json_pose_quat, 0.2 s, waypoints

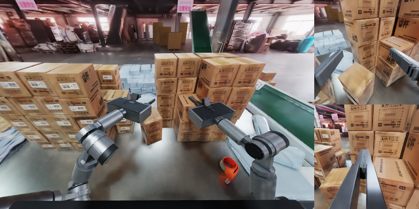R 598 -174 462, 94 34 -4, 34 -94 0, 0. L 596 53 462, 88 -42 -21, -43 -90 1, 76. Base. Head 0 36. Camera 141 -1 754, 81 0 -58, 0 -100 0
{"right": {"position": [0.598, -0.174, 0.462], "rotation": [0.120, -0.711, -0.122, -0.682], "gripper": 0.000}, "left": {"position": [0.596, 0.053, 0.462], "rotation": [0.143, 0.759, -0.169, 0.613], "gripper": 0.076}, "base": [0.000, 0.000, 0.000], "head": [0.000, 0.628]}

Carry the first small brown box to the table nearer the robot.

{"right": {"rotation": [0.119, -0.711, -0.121, -0.682]}, "left": {"position": [0.596, 0.053, 0.463], "rotation": [0.144, 0.758, -0.170, 0.613]}, "base": [-0.003, 0.002, 0.020]}
